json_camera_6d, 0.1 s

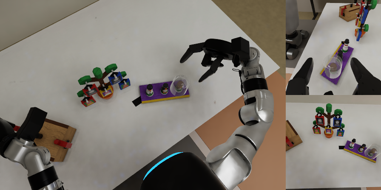R 169 -90 681, -67 68 30, -63 -74 26, 81, tips -5 51 146, -3 147 143, -47 55 75. L -419 117 635, -10 23 97, -76 -64 7, 27, tips 12 83 134, 13 128 132, 55 59 67. Camera 765, -1 -32 -95
{"right": {"position": [0.169, -0.090, 0.681], "rotation": [-0.399, 0.017, -0.917, -0.626, -0.736, 0.258], "gripper": 0.081, "thumb": [-0.005, 0.051, 0.146], "index": [-0.003, 0.147, 0.143], "middle": [-0.047, 0.055, 0.075]}, "left": {"position": [-0.419, 0.117, 0.635], "rotation": [-0.639, 0.731, -0.241, -0.763, -0.643, 0.072], "gripper": 0.027, "thumb": [0.012, 0.083, 0.134], "index": [0.013, 0.128, 0.132], "middle": [0.055, 0.059, 0.067]}}

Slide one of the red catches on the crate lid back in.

{"right": {"position": [0.169, -0.090, 0.681], "rotation": [-0.399, 0.016, -0.917, -0.626, -0.735, 0.259], "gripper": 0.088, "thumb": [-0.005, 0.052, 0.146], "index": [-0.003, 0.147, 0.143], "middle": [-0.047, 0.055, 0.075]}, "left": {"position": [-0.424, 0.118, 0.644], "rotation": [-0.631, 0.736, -0.245, -0.767, -0.640, 0.051], "gripper": 0.035, "thumb": [0.012, 0.084, 0.134], "index": [0.013, 0.128, 0.132], "middle": [0.055, 0.059, 0.066]}}
